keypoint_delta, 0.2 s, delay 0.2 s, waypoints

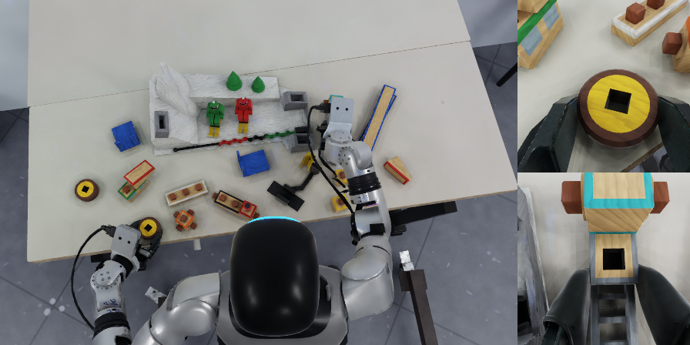R 179 993 443, 6 72 69, 100 1 -10, 31. L -252 1001 189, 34 50 79, 92 -1 -39, 51. Camera 1013, 0 95 31, 100 0 0

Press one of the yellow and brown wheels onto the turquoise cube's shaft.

R500490500513500499487500501 L499501500489497506515499494
